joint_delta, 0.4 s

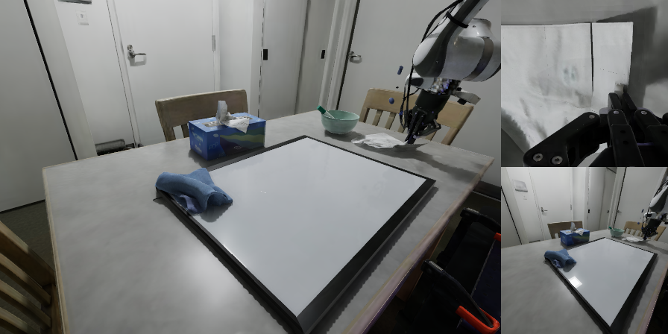R joints -45 28 2 -128 7 164 -113, 421 -394 54, 14 -7 -99, -87 47 -16, 8. Camera 182 518 327, 67 -58 -46, -64 -77 4

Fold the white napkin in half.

R544485470664447244572492
